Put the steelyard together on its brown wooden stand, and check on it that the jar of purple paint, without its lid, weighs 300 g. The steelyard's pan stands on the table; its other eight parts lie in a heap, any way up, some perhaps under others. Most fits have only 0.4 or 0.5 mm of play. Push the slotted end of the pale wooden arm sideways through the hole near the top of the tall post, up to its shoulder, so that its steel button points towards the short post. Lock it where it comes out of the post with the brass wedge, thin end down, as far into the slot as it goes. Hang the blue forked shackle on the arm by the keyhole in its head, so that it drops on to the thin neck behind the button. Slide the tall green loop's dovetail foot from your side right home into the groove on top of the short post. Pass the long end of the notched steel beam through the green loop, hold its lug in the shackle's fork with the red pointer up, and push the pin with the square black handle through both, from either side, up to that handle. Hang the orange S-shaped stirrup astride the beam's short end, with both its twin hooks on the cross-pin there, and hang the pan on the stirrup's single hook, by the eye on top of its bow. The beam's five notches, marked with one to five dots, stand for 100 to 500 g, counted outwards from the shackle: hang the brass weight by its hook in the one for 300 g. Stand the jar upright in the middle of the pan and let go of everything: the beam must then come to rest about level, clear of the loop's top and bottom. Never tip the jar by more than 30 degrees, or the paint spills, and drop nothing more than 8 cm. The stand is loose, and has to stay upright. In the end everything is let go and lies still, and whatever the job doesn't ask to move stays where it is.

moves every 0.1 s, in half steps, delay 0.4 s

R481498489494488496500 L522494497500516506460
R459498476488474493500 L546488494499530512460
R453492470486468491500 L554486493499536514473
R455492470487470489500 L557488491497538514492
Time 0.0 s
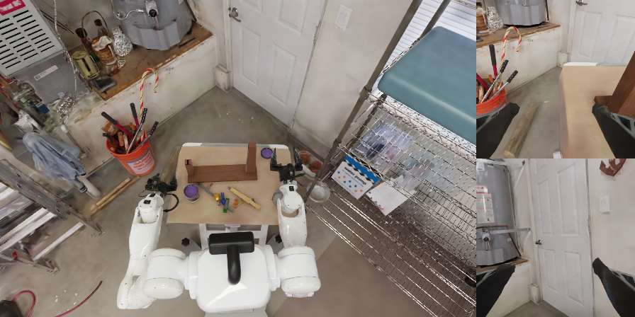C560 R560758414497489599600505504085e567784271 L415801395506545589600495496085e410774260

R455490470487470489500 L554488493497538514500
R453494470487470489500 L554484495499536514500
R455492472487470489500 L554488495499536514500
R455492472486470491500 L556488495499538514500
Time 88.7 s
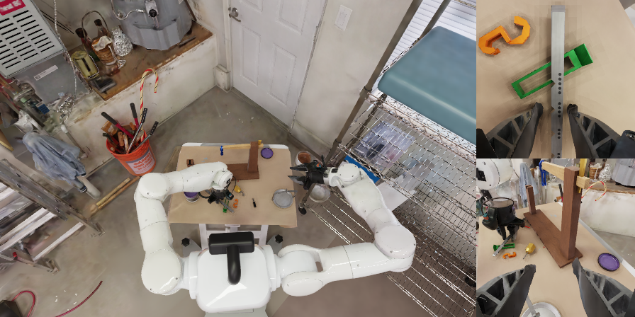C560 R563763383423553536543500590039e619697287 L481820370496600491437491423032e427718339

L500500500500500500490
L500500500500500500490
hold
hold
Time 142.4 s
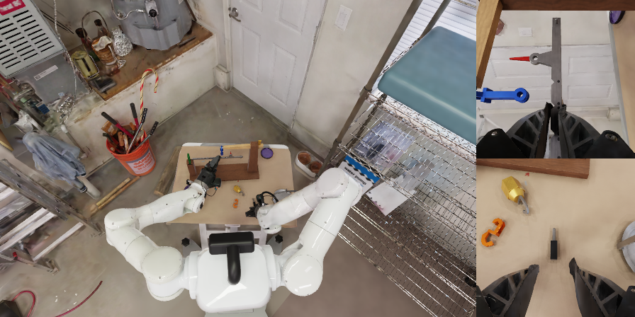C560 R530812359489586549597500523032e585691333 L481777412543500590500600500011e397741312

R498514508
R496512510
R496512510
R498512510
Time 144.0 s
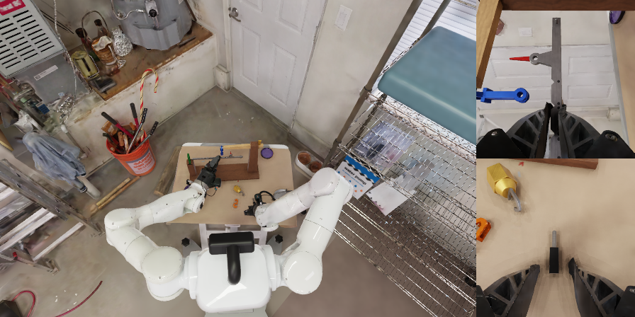C560 R529820364488586550597500523024e582699337 L481777412543500590500600500011e397741312

R500500500500500500492
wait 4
R500476500
R500452500
R485432511500502504492
R469426519500502510492
R444422537499504520492e533478472
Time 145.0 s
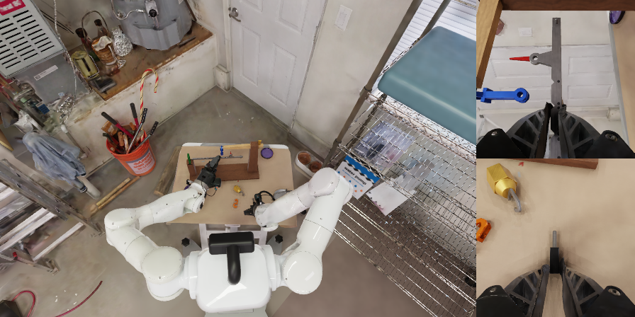C560 R529820364489586549597500523009e583698336 L481777412543500590500600500011e397741312

R430422545497506526492e529492477
R421420556497508528492
R423420556499506526492
R423420556499506526492
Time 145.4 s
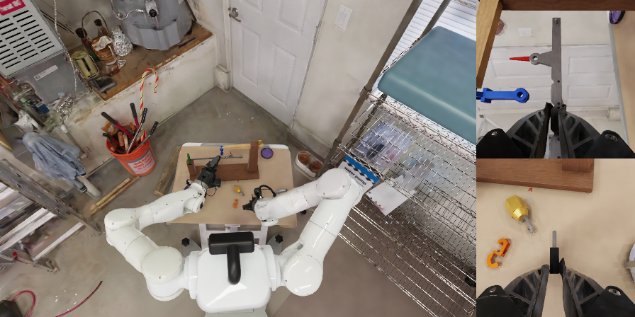C560 R525807366486586548598505521010e587691332 L481777412543500590500600500011e397741312

R425420554497508528492
R423420556499508528492e502514506
R423420554499506526492e497522512
R425424550495506526492
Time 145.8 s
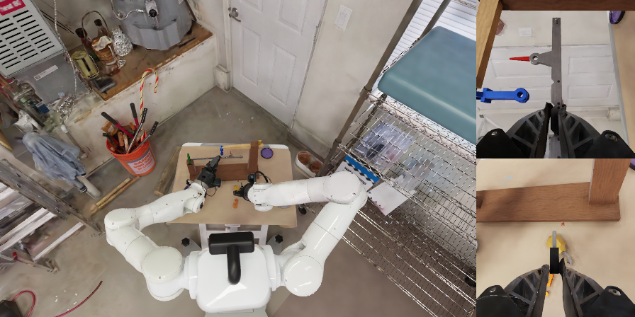C560 R510792376472584546596523516010e590690329 L481777412543500590500600500011e397741312

R425422552497508526492
R452452532499504516492
R483484511e502518506
Re508520502
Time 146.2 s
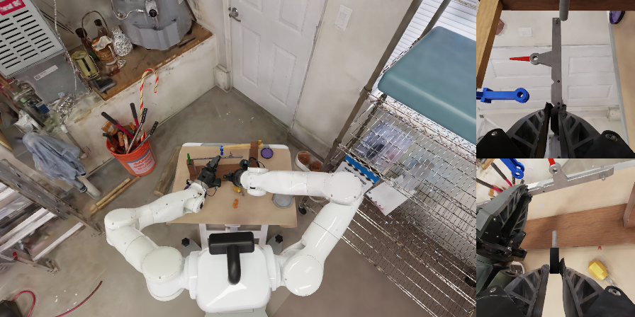C560 R495777386459579545590541510010e589691330 L481777412543500590500600500011e397741312

hold
hold
hold
hold
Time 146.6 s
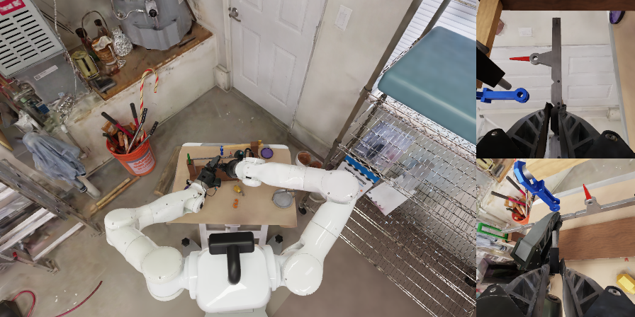C560 R487769391453575546587549507010e587692332 L481777412543500590500600500011e397741312

hold
L496500502500498498490
L494500502502496498490
L494502502
L498504500
hold
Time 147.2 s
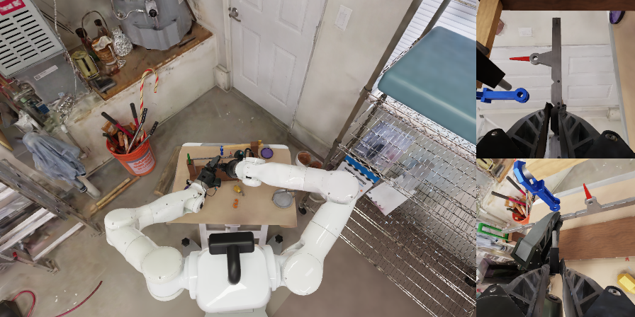C560 R487769391453575546586550507009e588694332 L481777412543500590500600500011e397741312

hold
hold
L496504500
L492506500
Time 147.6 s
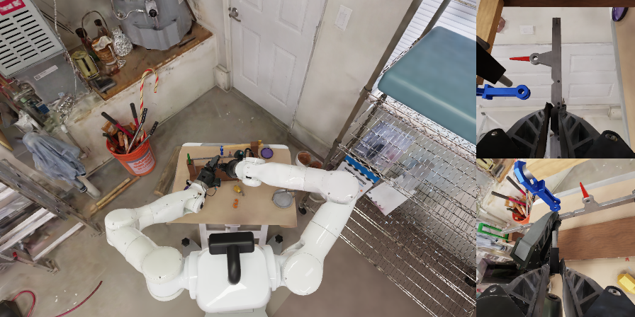C560 R487769391453575546586550507009e588694332 L480777412542499591500600501011e398741312

L486506499
L482504499
L484504499
L486504499
L484504497
L484504497
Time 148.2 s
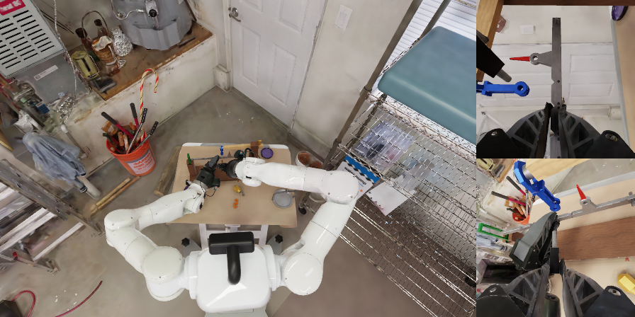C560 R487769391453575546586550507009e588694332 L479778412542499591501600501011e397741312

L484506497
L484504497
L484504497
L490504500
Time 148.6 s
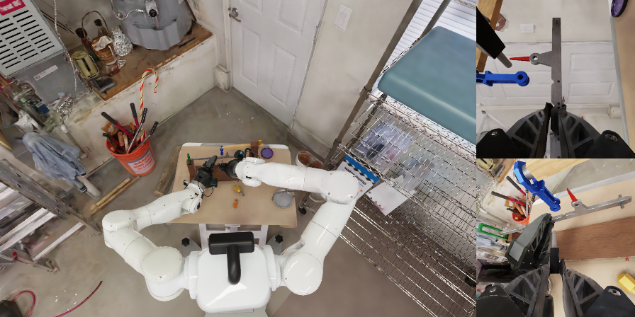C560 R487769391453575546586550507009e588694332 L476778412542499591501600501011e396741310

L498502500
hold
hold
hold
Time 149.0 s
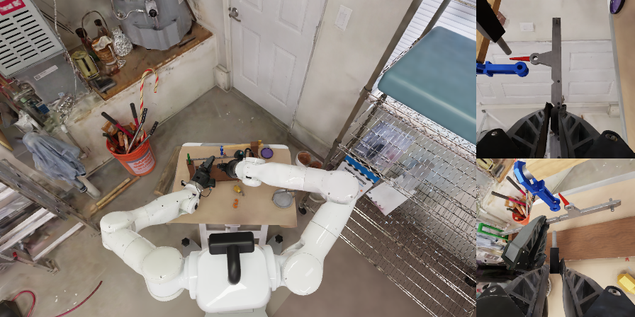C560 R487769391453575546586550507009e588694332 L473778411542499591501600501011e395740309

L496502498
L496502498
L490502498
L488500497
L484500497
L486500497
L494500498
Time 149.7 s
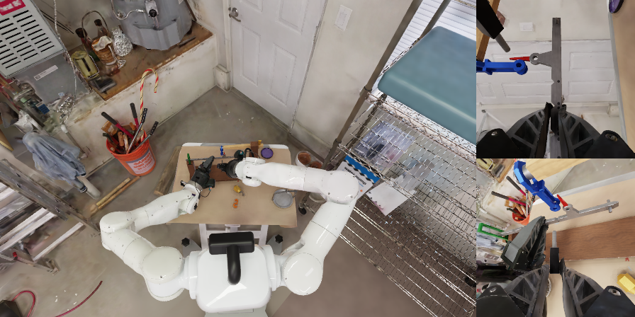C560 R487769391453575546586550507009e588694332 L473778411542499591500600501011e394740309

hold
L500494500
L500488500
L500484500
